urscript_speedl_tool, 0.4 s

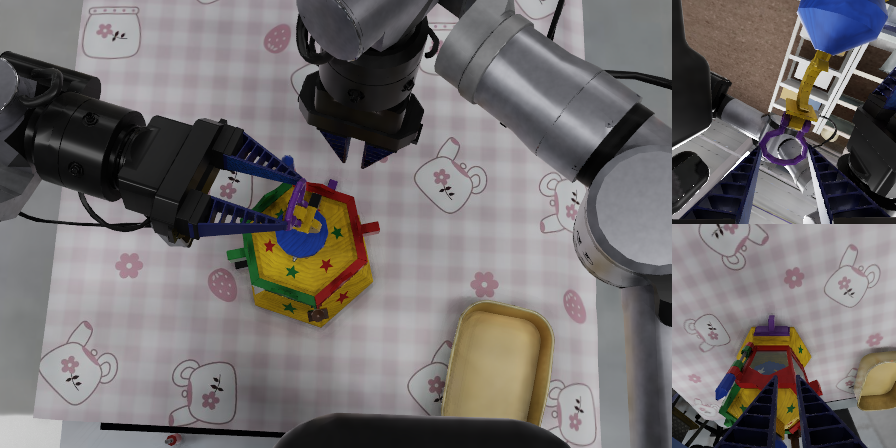R 21 801 249, -5 99 -12, 95 1 -30, 20. L -45 671 165, 95 -2 -31, 30 33 89, 47. Camera 968, 0 98 21, 100 0 0

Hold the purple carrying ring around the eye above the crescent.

speedl(in_tool([-0.096, 0.079, -0.115, 0.15, -0.01, -0.54]), a=5) # right
rq_move(202) # right
speedl(in_tool([-0.001, 0.000, 0.000, 0.00, 0.00, 0.00]), a=5) # left
rq_move(243) # left
